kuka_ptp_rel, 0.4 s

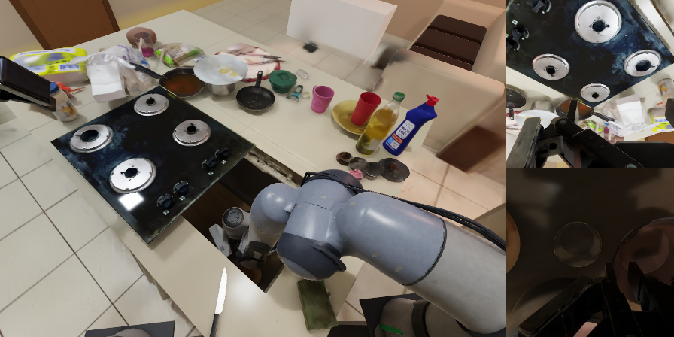R joints 52 90 -7 -81 -16 173 133, 390 63 55, 13 -5 -99, 90 43 10, 20. L joints 5 -63 6 -158 3 126 7, 353 390 848, 51 3 -86, -2 100 2, 88. Camera 57 82 1077, 57 -10 -81, -10 -99 5

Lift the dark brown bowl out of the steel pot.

R: PTP_REL {A1 0.00, A2 0.04, A3 0.02, A4 0.09, A5 -0.05, A6 -0.06, A7 0.07}
R: GRIP(20.4)
